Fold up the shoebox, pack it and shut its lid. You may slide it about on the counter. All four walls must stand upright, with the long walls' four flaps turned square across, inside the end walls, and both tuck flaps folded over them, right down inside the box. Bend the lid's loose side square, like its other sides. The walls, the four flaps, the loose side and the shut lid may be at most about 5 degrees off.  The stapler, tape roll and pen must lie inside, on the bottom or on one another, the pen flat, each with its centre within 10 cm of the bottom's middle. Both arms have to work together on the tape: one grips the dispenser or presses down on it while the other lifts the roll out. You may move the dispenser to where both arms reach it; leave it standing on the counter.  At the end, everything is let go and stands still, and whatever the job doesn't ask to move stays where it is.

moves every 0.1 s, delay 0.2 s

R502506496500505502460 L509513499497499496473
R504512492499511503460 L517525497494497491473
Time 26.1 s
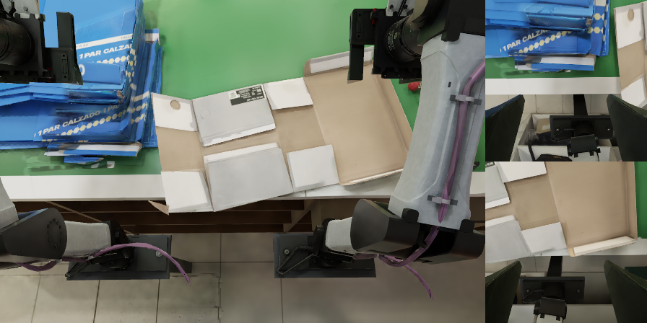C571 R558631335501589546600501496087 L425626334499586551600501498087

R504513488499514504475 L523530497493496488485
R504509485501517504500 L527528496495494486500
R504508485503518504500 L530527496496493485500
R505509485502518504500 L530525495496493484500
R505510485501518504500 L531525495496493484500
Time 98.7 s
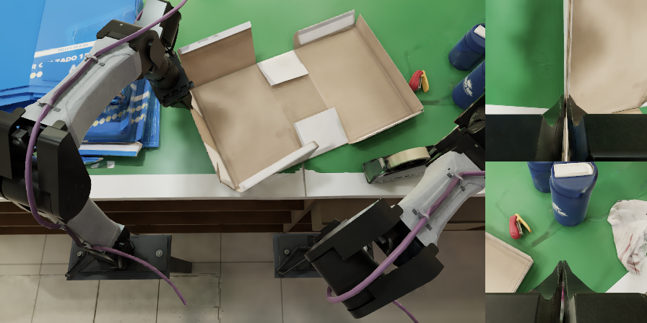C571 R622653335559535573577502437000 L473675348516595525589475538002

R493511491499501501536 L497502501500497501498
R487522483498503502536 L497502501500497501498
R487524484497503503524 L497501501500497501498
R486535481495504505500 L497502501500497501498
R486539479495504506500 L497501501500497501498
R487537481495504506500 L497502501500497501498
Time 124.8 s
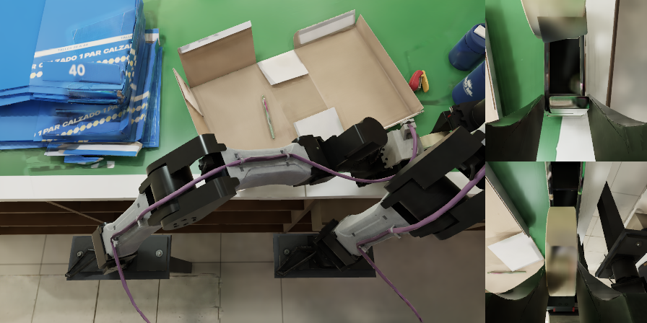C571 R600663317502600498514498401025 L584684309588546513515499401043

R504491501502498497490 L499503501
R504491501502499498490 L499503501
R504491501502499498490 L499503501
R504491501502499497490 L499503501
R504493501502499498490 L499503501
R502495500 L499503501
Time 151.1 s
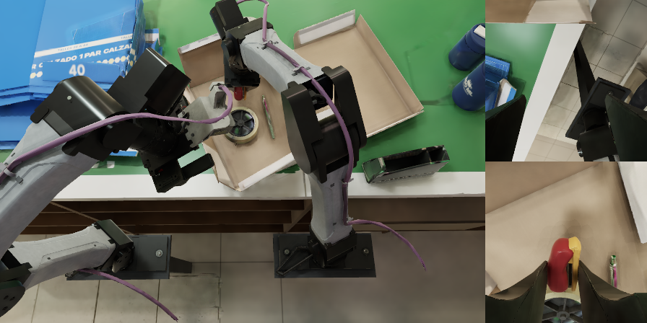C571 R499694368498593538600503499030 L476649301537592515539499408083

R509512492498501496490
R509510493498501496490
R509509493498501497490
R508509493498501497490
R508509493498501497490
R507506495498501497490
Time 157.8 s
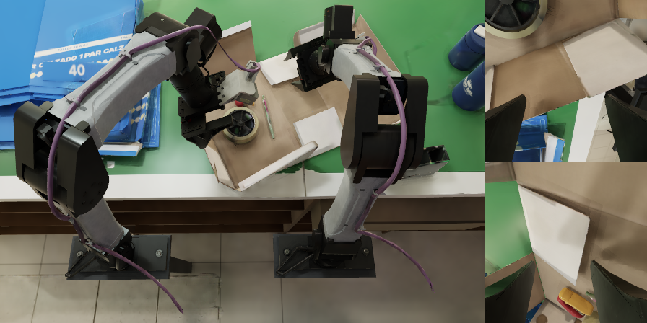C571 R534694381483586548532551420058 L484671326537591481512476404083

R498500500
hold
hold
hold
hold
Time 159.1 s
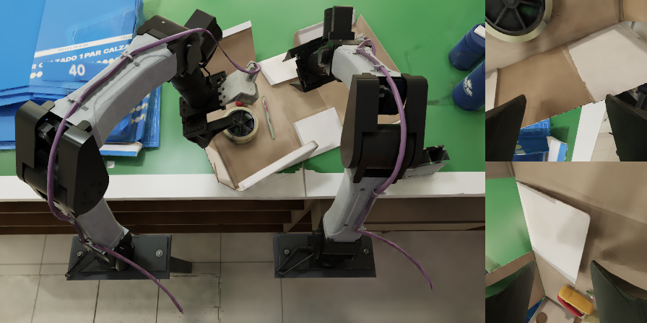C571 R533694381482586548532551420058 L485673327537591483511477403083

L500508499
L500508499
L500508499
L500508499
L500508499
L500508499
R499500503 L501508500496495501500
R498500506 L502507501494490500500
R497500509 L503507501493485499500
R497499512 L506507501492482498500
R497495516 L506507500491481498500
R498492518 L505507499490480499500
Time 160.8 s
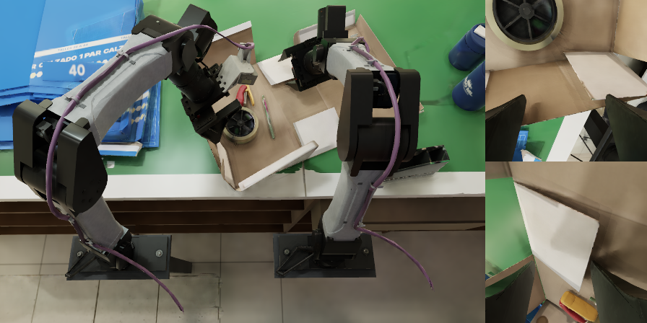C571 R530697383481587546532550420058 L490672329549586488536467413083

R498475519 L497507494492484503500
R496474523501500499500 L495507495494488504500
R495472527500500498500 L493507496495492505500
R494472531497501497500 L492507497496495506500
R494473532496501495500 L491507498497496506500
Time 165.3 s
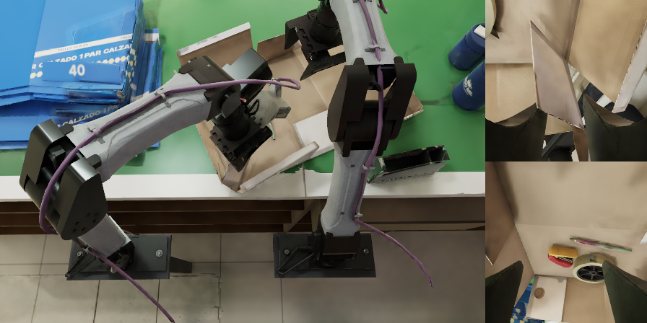C571 R535676372497600506537506407084 L503674309533594490554472420036

R522499455492499495500 L511488496514505497500
R518495466494499496500 L509488496511504497500
R518496466494498495500 L508488498512504495472
R518500462493498495500 L508488500513504492472
R521502455490499494500 L508486498515505490485
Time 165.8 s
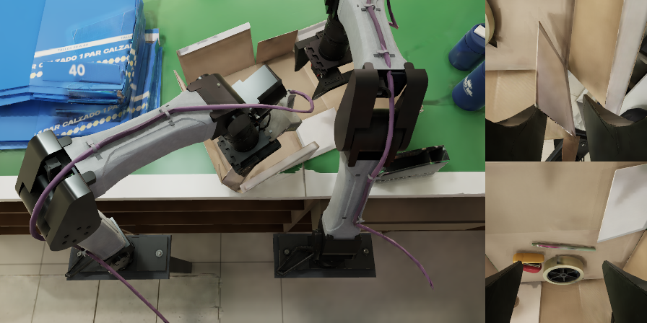C571 R541678360503600494537493407084 L506675307532595500549483414029

R521509458492499495500 L508485497517506488500
R519515463494499495500 L508485496518506488500
R514511473496498497500 L506486497514505491500
R510513482499498498500 L503487499509504495500
R508515489 L502489502506503497500
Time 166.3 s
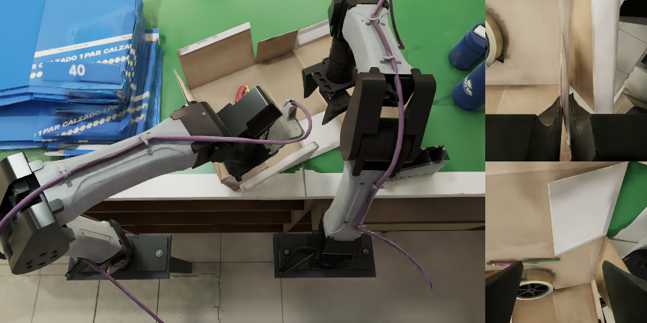C571 R547685345509598480537478410084 L509674305544589515543494410005

R506516488 L504489502505503497500
R505508488 L505488502505503496500
R505506491 L505488501504503496500
R505505492 L503490501503502497500
R505506492 L503494500
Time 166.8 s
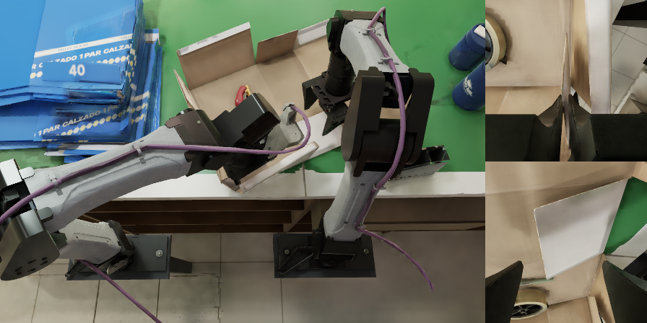C571 R548693343510597479537477410084 L509673305546587518542497409005

R504505492 L502496501
R504505492 L502497501
R504503492 L502497501
R504504491 L502497501
R504506492 L502497501
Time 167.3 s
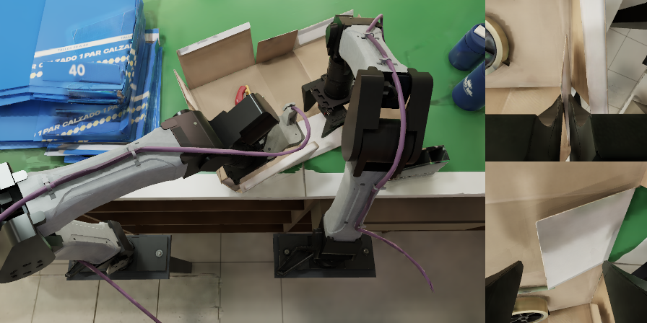C571 R548696343510598481537478410084 L509672305547586519540499408005

R504506492 L502497501
R504503492 L502497501
R504502491 L502497501
R504502492 L502497501
R504502491 L502497501
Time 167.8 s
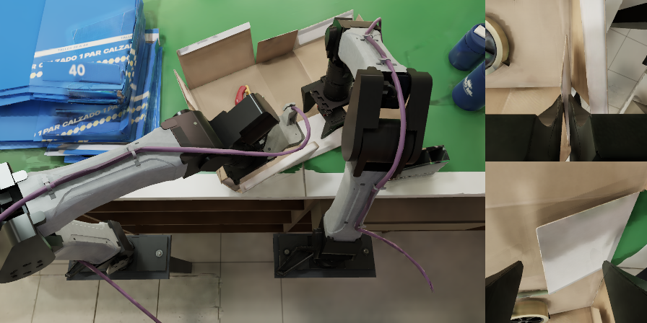C571 R548697343510598481537479410084 L509672305547586519540499408005

R504501492 L502497501
R503500494 L501498501
R502497498
R501497499
R501496500
R500496501
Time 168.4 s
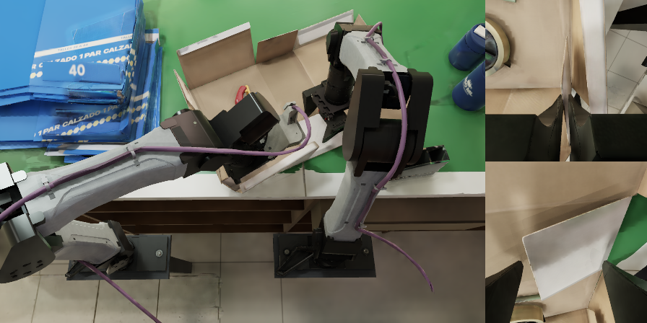C571 R549699341510597479538477410084 L510671305547586519540499408005

R500497501
hold
hold
hold
hold
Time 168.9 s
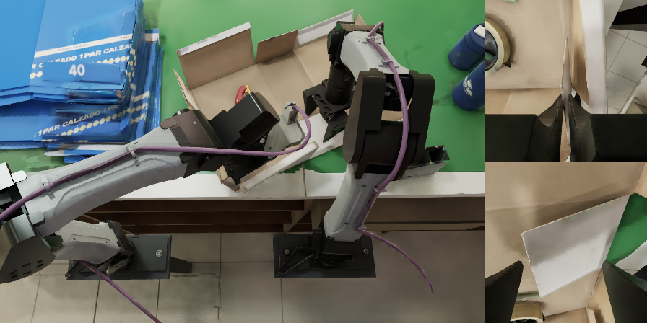C571 R549698341510598480538478410084 L510671305548586519540499408005

R501500497 L498499497501500497500
R502501494 L496498495503500494500
R504501492 L493501492502499495495
R505501492 L489510490499499500495
R505502492 L491516491497499503500
R504502492 L492516493497499504500
R503501494 L492516493497499504500
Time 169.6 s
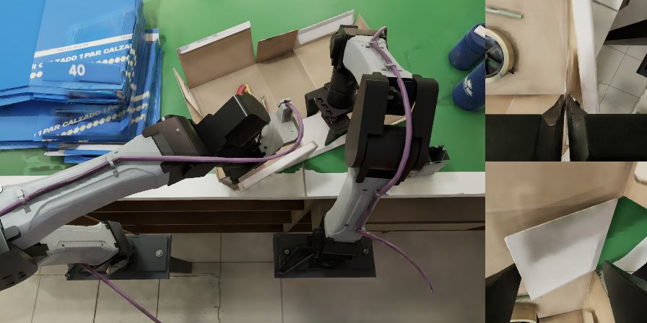C571 R551698339510598481537478410084 L510666305556579524540500408002

R501501497 L492516493497499504498
R501496497 L492516493497499504498
R502492495 L493516494497499505498
R503487495 L493516494496500505498
R503484493 L494516494496500505498
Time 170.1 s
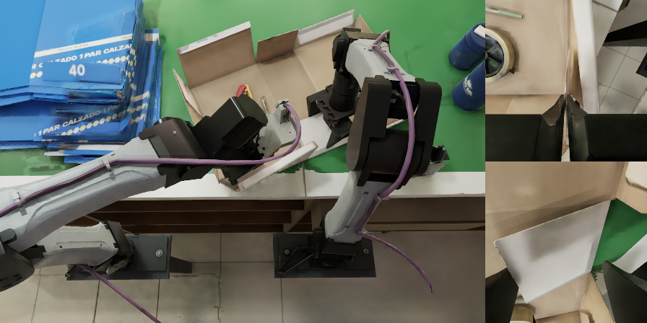C571 R551698337510598481537479410084 L510666305557578525540500408002

R505483491 L494516495496500505498
R506482490500499500500 L493516495496500505498
R508480487502499501500 L493516495496500505498
R508479484503499501500 L493516495496500505498
R509481478503498502500 L493516495496500505498
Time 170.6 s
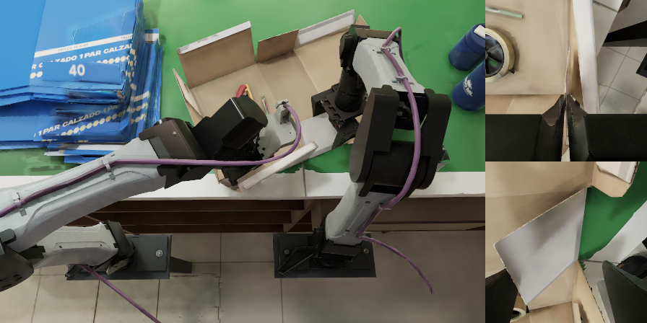C571 R553691334510598482537480409084 L510666305557578525540500408002

R508485477502498502500 L493516495496500505498
R505491482501498502500 L493516495496499505498
R503495484500498503500 L493516495496499505498
R502498485499498503500 L493516495496500505498
R502498485499499503500 L493516495496500505498
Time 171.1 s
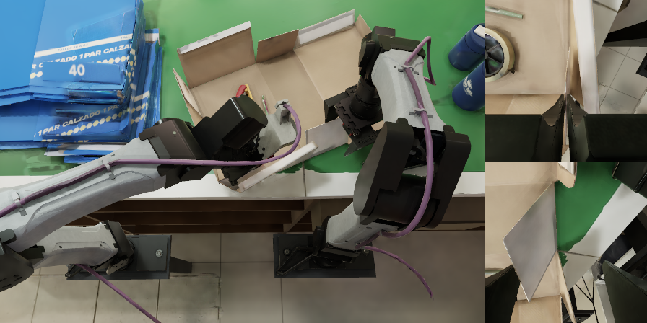C571 R558684327510599489537486408084 L510666305557578525540500408002

R500498488500499503500 L493516495496500505498
R499499491500499503500 L493516495496500505498
R498500492499499503500 L493516495496499505498
R498501492499499504500 L493516495496499505498
R499501491500499504500 L493516495496500505498
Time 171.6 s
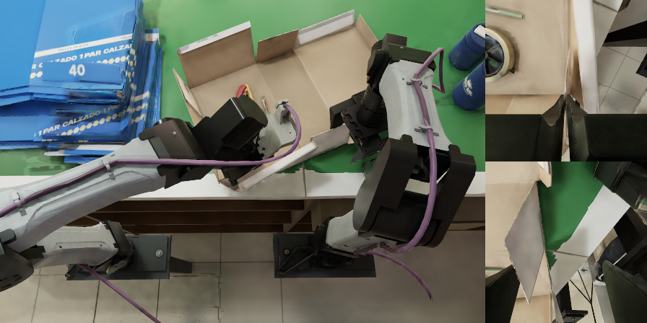C571 R560682323510599490538487408084 L510666305557578525540500408002

R499500491500499503500 L493516495496500505498
R498500494500499503500 L493516495496500505498
R497501497499499503500 L493516495496499505498
R496502498499499503500 L493516495496499505498
R496502498499499503500 L493516495496500505498
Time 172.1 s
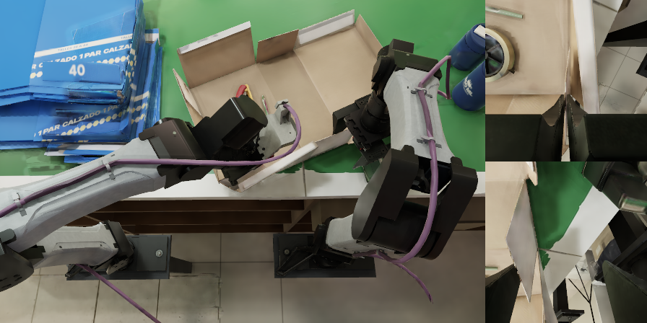C571 R561682320509599491538488408084 L510666305557578525540500408002

R496502498499500503500 L493516495496500505498
R496501499499500503500 L493516495496500505498
R496501500 L493516495496500505498
R497501500 L493516495496500505498
L493516495496499505498
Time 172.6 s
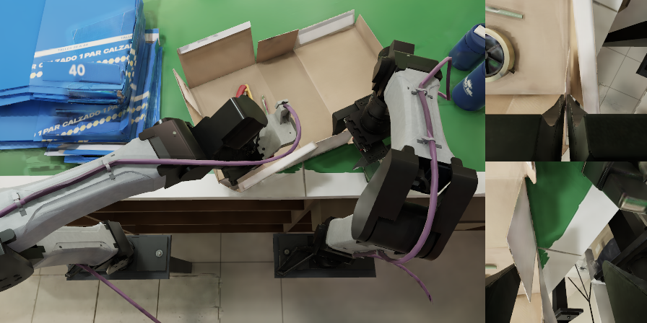C571 R560682320508599491539489408084 L510666305557578525540500408002

L493516495496500505498
L493516495496500505498
L493516495496500505498
R497491508 L493516495496499505538
R493481515 L493516495496500505538
R492468522 L495512496497500504525
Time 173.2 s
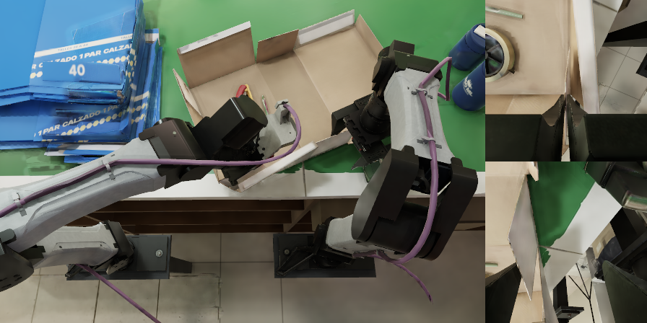C571 R560682319506599490539488409084 L510666305556579525540500408008

R490460524504501499500 L501503500
R480462518505502501460 L498486498
R469466513506503503460 L494471497
R460474507506503505466 L497458499502500497500
R457478505508504505487 L504449503504500492500
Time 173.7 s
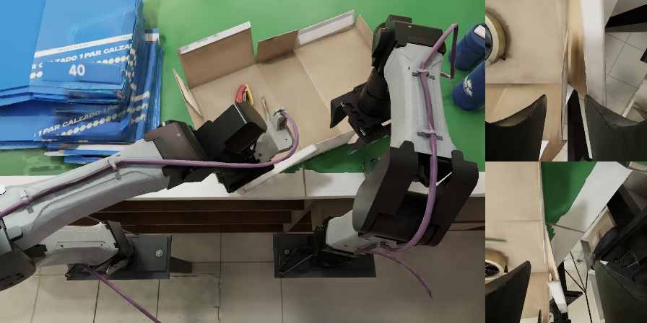C571 R555670322506599488541487410056 L505671302549585520541499409039

R457479503509505506493 L502449503504500492500
R464480502508506505500 L493458514502496492500
R470483501506506504500 L485467526501491492500
R474485501505505504500 L478473534499488493500
R482487502505504503500 L486476525500492493500
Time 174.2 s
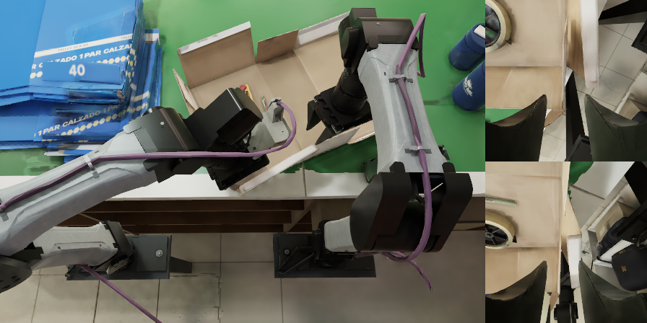C571 R539664322499600492542493409033 L502661302548585520543497410039

R489488503505504502500 L487476525500492493500
R493490503505503501500 L483477528499491493500
R494490503504502500500 L483478529499490494500
R496491503504502500500 L485483528498488494520
R497491503504502500500 L487488526496486495520
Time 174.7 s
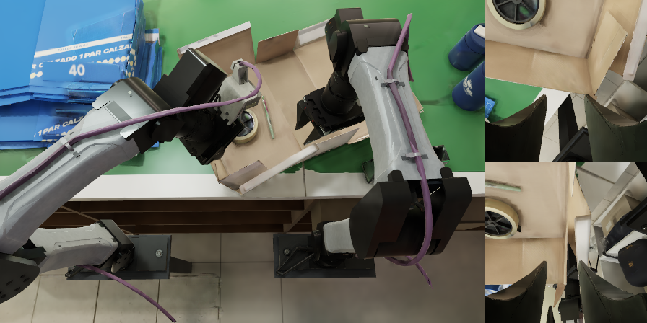C571 R533663321496600493540495408033 L491657313545586524560490421039

R497491504504502500500 L487492525495482495511
R498491504505501500500 L488493523494480495500
R498492504504501500500 L489493522494479494500
R499494502503501500500 L489493523493478494500
R499497502 L489493523493477494500
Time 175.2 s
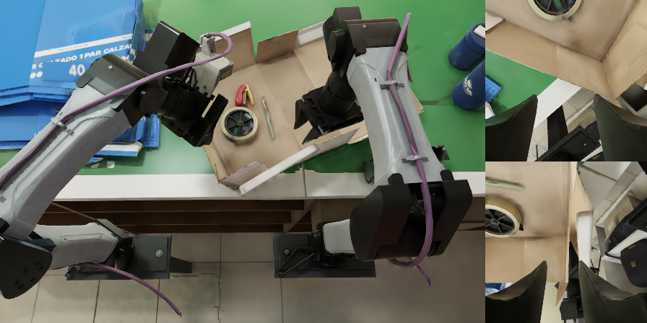C571 R533662322496600494538496408033 L484658322541587526576483437059

L489493523493477495500
L489493523493477495500
L489493524494476495500
L488493524494476495500
L488494524494476495500
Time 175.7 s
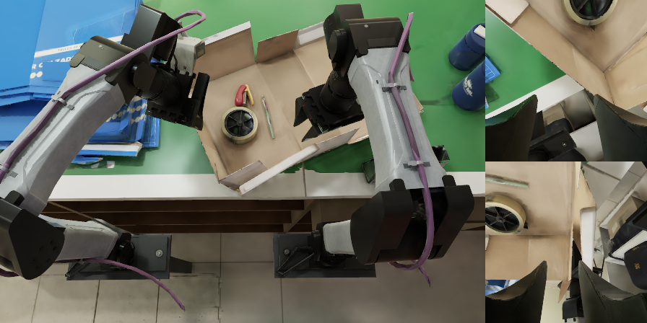C571 R532661322496600497538498407033 L477660330535590526591475466059

L487494524494476495500
L487495524494476496500
R487501493 L488494523494478496500
R473502486 L489494522495479496500
R469503483 L491493521497482496500
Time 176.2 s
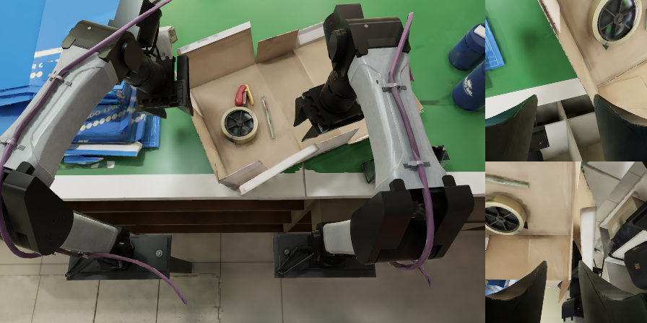C571 R532661322496600497538498408033 L470663338529593525596471498059

R468506480498503500500 L491493520497483497500
R467510479497504500500 L490493520497483497500
R469511480496505500500 L490494520497484497500
R468510480497505500500 L489497522498485497500
R467510480497506499500 L489500524499487498500
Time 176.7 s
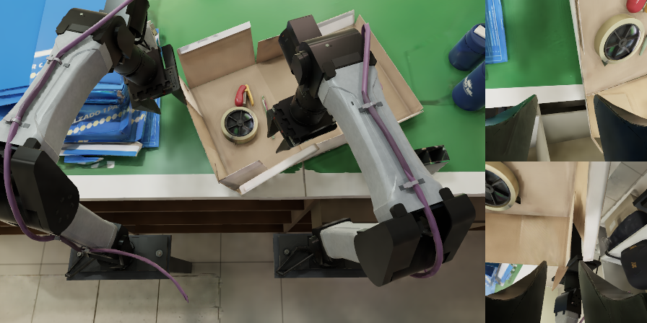C571 R517659315495600498543500409033 L466665343525594522593470523059

R471511482497505499500 L490501523500489498500
R474514484497506499500 L491505525501493498500
R476518486497506499500 L492509527503496498500
R484516489497505498500 L495505524505498498500
R490520491497505498500 L498504518504499499500
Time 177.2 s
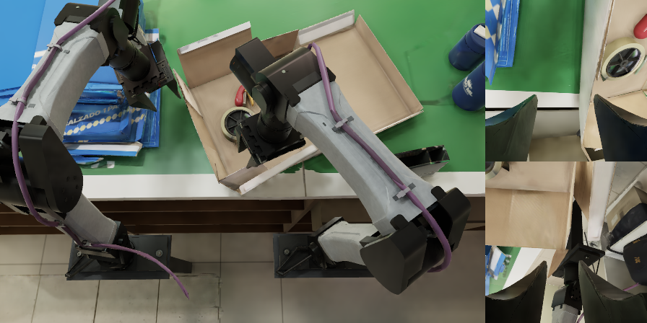C571 R503661308494600498542501409033 L461670348522596519588472538059

R493525494497504498500 L500504514504500499500
R497523494497503497500 L499504512503500499500
R501523495497503497500 L499503508
R503523497497502497500 L498501505
R505524496497501497500 L498501505
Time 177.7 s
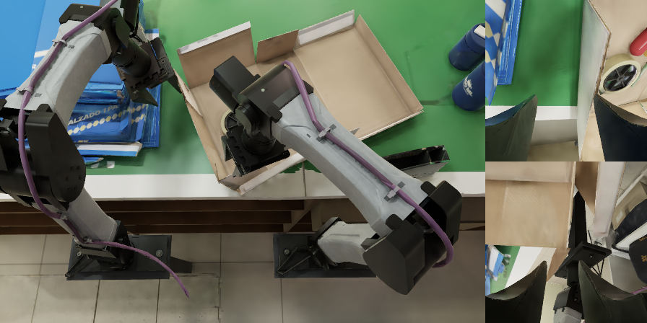C571 R498665306493600498540501408033 L461672353523595522588470538059

R505519496497501497500 L498501505
R505518496497501497500 L498500505
R504518497498501497500 L498501503
R504519496498500497500 L499500503
R505520496497500497500 L499500502
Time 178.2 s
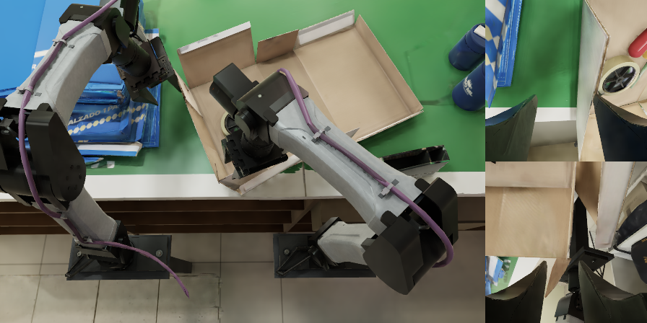C571 R497669306493600498538501408033 L461673354523595522587470538059

R505519496497500497500
R505516496497500497500
R505514496497500497500
R505513496498500497467
R505513497498500497467
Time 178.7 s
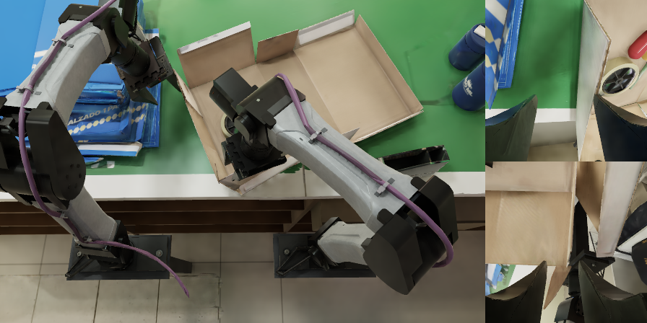C571 R497672305493600498539500408033 L460673354523595523587469538059

R505512496497500497486
R506512497498501497500
R506512497498501497500
R506512497497500497500
R505512497497500496499
